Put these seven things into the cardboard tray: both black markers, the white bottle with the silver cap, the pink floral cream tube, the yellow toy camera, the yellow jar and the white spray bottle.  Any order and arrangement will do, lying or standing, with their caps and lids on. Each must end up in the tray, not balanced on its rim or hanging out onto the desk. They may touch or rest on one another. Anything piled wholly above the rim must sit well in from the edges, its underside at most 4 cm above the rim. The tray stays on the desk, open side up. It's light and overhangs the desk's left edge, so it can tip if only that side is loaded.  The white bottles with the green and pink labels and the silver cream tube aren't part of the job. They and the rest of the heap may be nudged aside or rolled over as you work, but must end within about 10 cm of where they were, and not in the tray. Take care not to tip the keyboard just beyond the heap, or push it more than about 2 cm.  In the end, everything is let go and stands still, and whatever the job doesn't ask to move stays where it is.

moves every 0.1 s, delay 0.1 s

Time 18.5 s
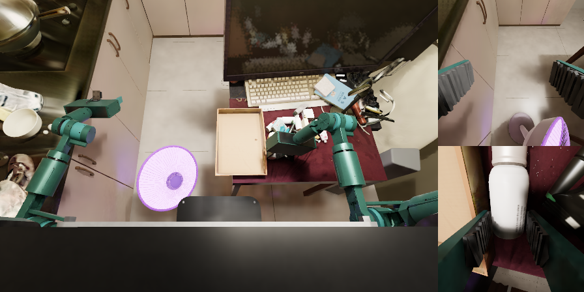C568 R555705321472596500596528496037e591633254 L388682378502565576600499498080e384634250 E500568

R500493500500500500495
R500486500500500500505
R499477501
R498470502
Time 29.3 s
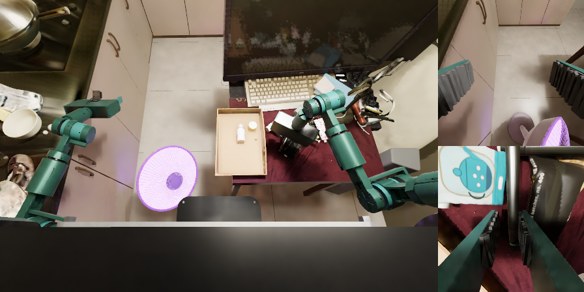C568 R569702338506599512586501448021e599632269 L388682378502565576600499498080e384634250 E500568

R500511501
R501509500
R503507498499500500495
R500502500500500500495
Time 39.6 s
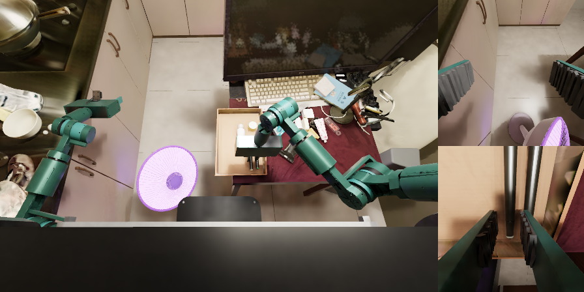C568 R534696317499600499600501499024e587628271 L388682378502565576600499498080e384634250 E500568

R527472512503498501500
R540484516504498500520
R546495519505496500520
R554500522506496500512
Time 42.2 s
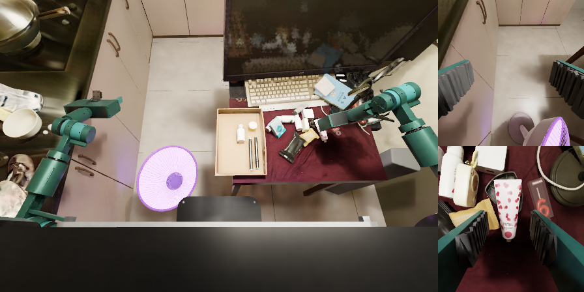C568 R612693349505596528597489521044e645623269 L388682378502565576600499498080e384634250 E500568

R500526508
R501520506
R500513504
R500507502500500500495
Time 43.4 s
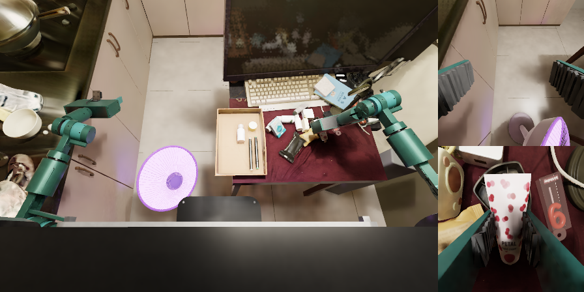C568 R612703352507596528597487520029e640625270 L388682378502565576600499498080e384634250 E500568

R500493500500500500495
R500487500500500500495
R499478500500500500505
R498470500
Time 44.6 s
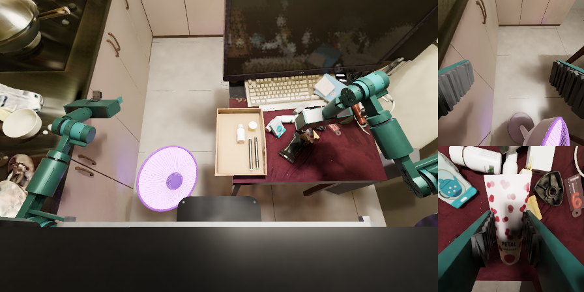C568 R583686342506598518599491514029e622628277 L388682378502565576600499498080e384634250 E500568

R438499480495504503500
R437499480495504503500e444503498
R437500481495504502500e443499497
R438500480494505502500
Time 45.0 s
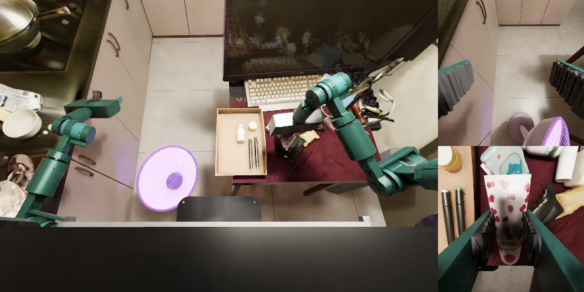C568 R561686335504599511600495508029e603629278 L388682378502565576600499498080e384634250 E500568

R441499482495504503500
R445500483496504503500
R452508485496503502500
R457515486496503501500
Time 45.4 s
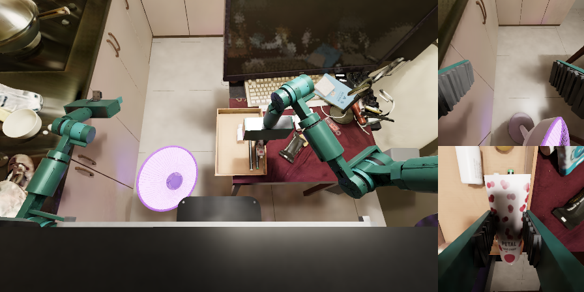C568 R537687327501600504600499502029e584626277 L388682378502565576600499498080e384634250 E500568

R467523489497502501500
R474529492498501501500
R485531495e497497505
R493530498e503499508
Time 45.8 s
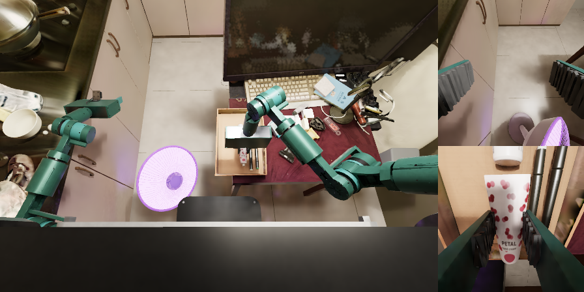C568 R522698322500600499600500499029e575623276 L388682378502565576600499498080e384634250 E500568

R498522500
R500515500
R500508500500501500514
R500503500500501500511
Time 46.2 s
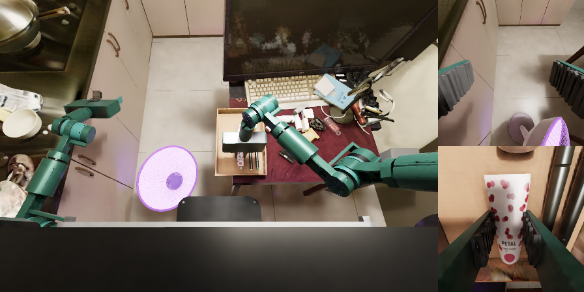C568 R522705322500600499600500499034e575622278 L388682378502565576600499498080e384634250 E500568

Re506500506
Re506500506
hold
hold
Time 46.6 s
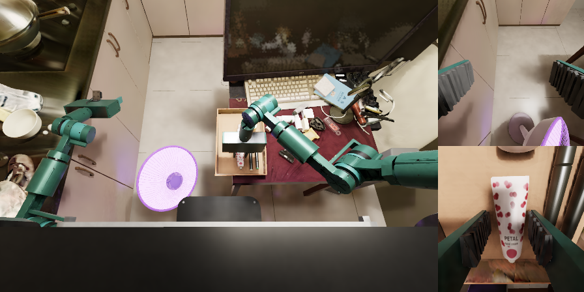C568 R522705323500600500600500499040e576622279 L388682378502565576600499498080e384634250 E500568

hold
hold
R500494500
R501488500
R503478502
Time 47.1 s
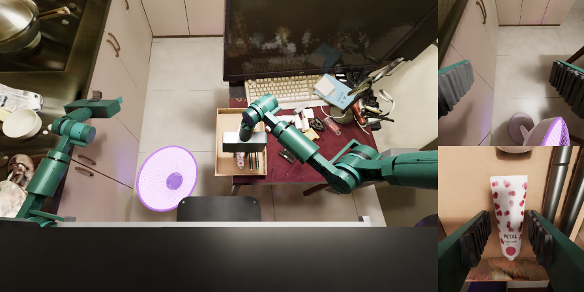C568 R522703323500600499600500499040e576622279 L388682378502565576600499498080e384634250 E500568

R505471502
R515472507e517502511
R525474512e524502515
R537484518500500500495
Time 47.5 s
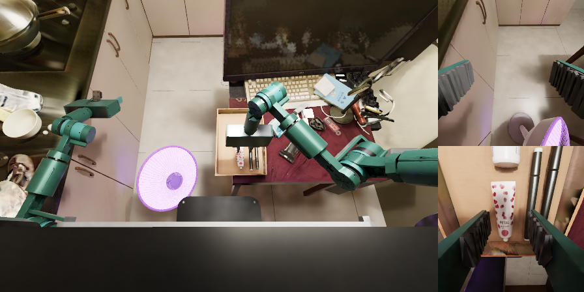C568 R528691325500600499600500499040e583623282 L388682378502565576600499498080e384634250 E500568

R542493520500500500495
R550499523500501500490
R554501525500501500491
R558501526500500499495
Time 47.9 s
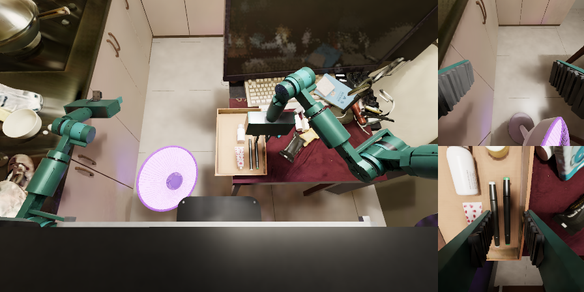C568 R548689335499600500600501498029e597624287 L388682378502565576600499498080e384634250 E500568

R559500527
R558501527499501500500
R558501527
R554500525e528495506
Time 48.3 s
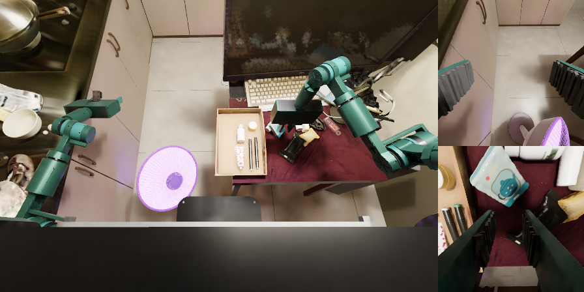C568 R569689345499600499600501499028e610623291 L388682378502565576600499498080e384634250 E500568

R550500523e524495505
R541501519
R536501516
R525500512
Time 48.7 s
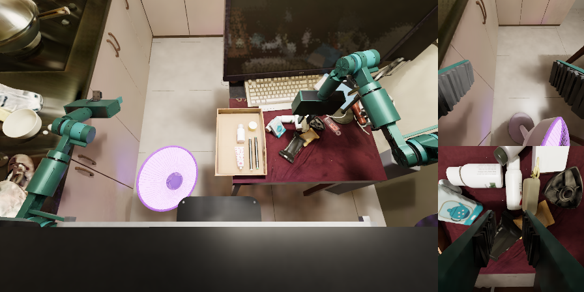C568 R590689355499600499600501499028e621620294 L388682378502565576600499498080e384634250 E500568

R516500508
R507500503
R502500501
hold
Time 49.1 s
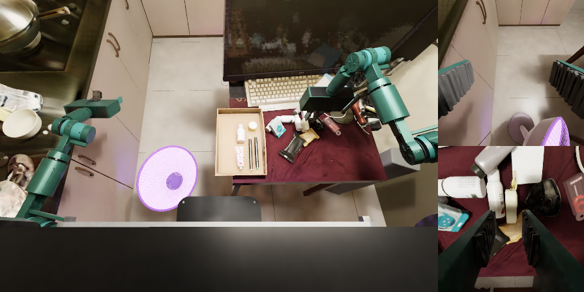C568 R594689357499600499600501498028e624619295 L388682378502565576600499498080e384634250 E500568

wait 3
R500502500
R501503501
R501511502
R501518502501499500500
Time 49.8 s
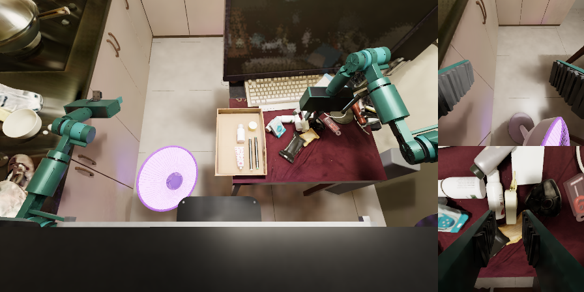C568 R595690358499600499600501498028e624619295 L388682378502565576600499498080e384634250 E500568

R501522500
R500524499
R500519499
R500513500
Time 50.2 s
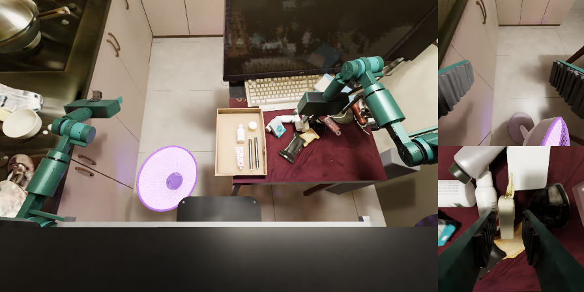C568 R596699358499600500600501498028e623619294 L388682378502565576600499498080e384634250 E500568

R500507500500500500495
R500503500500500500495
R500501500500500500490
R500501500500500500490
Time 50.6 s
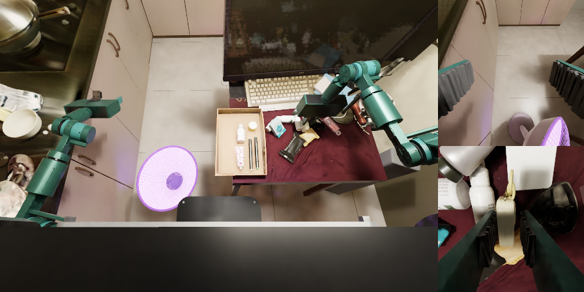C568 R596701358499600500600501498020e622620294 L388682378502565576600499498080e384634250 E500568

R500501500500500500490
R500500500500500500491
R500500500500500500495
R500494500500500500495
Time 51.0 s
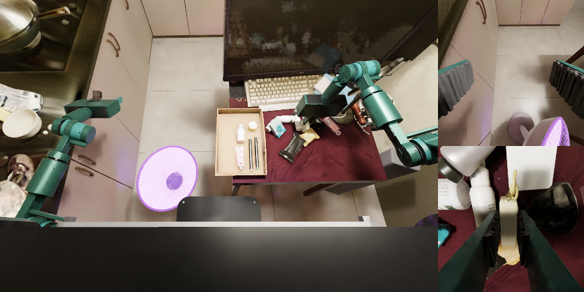C568 R596701358499600500600501498017e622620294 L388682378502565576600499498080e384634250 E500568

R500487500500500500495
R498477500500500500505
R498470500
R488471499
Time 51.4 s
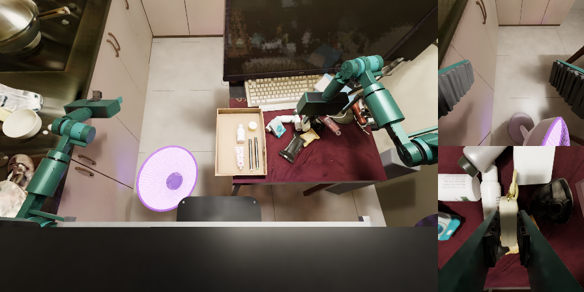C568 R594694357499600499600501499018e622619294 L388682378502565576600499498080e384634250 E500568

R479476497
R467486494501500501500
R458496492
R448500491501499502500
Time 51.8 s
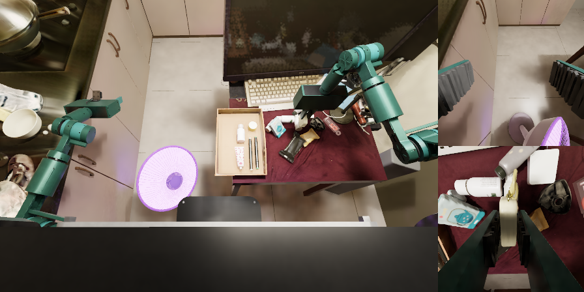C568 R585686356499600501600501498018e618619296 L388682378502565576600499498080e384634250 E500568

R443500490
R438500489501500501500
R434499489502500502500
R433499489
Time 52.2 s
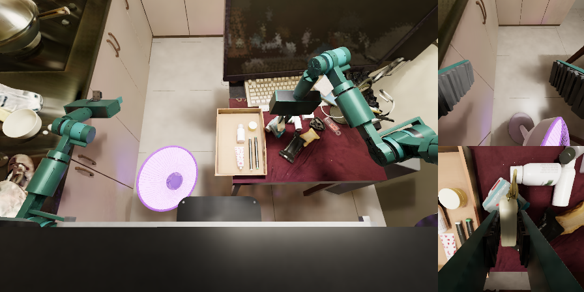C568 R557686351497600502600503498018e601620295 L388682378502565576600499498080e384634250 E500568

R434500488501500501500
R436499489502500502500e452493493
R438499489e454491493
R444500489
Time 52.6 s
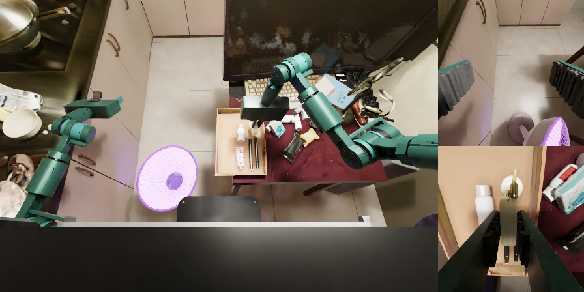C568 R531686346495600504600505498018e582617293 L388682378502565576600499498080e384634250 E500568

R450499491501499501500
R461506493
R469514495
R482522497501500501500
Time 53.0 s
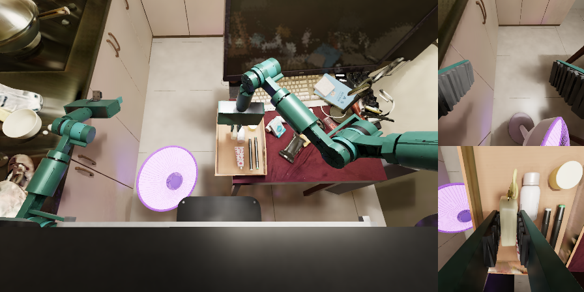C568 R515688343494600505600506499018e571612292 L388682378502565576600499498080e384634250 E500568

R492527499e499496505
R497523500e501496507
R500517501
R499509501500500500514
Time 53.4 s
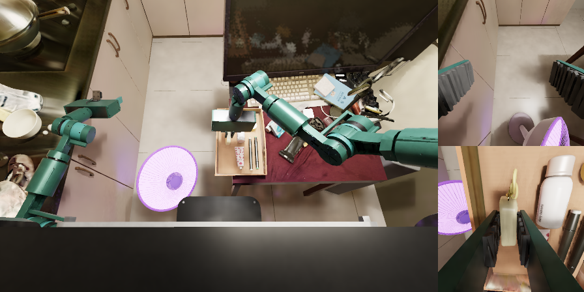C568 R510698343493600506600507499018e568610293 L388682378502565576600499498080e384634250 E500568

R500503500500500500511
R500500500500500500505
hold
hold
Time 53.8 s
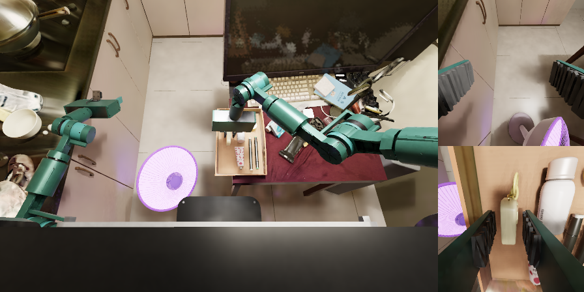C568 R511699343493600506600507499029e568610294 L388682378502565576600499498080e384634250 E500568

hold
R502495500
R504489501
R515482502
R526478503501500499500
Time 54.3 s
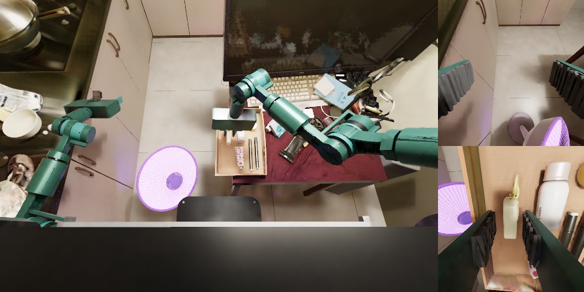C568 R511695343493600506600507499029e570611294 L388682378502565576600499498080e384634250 E500568

R538484504
R545490505502500499500e541517500
R554497505503500498511e547518498
R558501506502500498511
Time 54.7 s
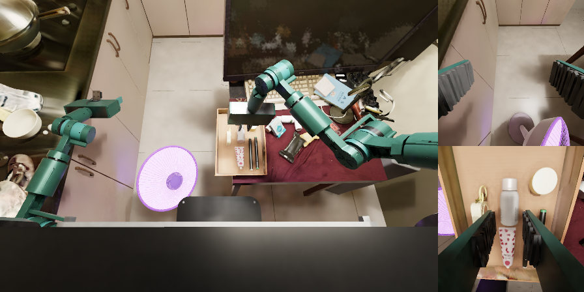C568 R528688345494599508600506500031e584618293 L388682378502565576600499498080e384634250 E500568

R562502507502500498505
R564501508503500499500
R564502507502500499500
R563502506502501498500
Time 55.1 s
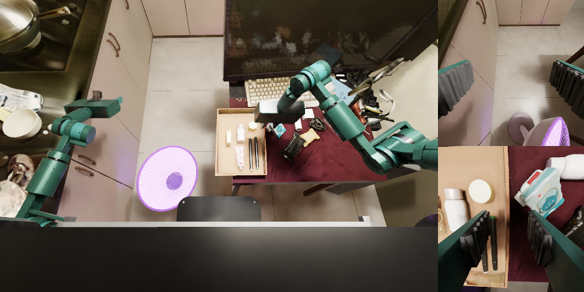C568 R553688348496599512600504500039e605623290 L388682378502565576600499498080e384634250 E500568

R559501506502501498500
R555501506502500498500
R547501506e531501489
R540501505502500499500e525501489
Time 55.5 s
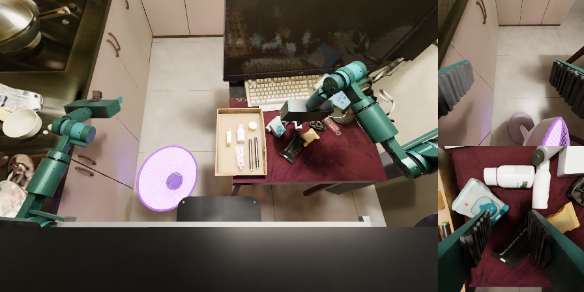C568 R580689351499599515600501500039e624623287 L388682378502565576600499498080e384634250 E500568

R527501502
R518501501
R508500501
R503500501
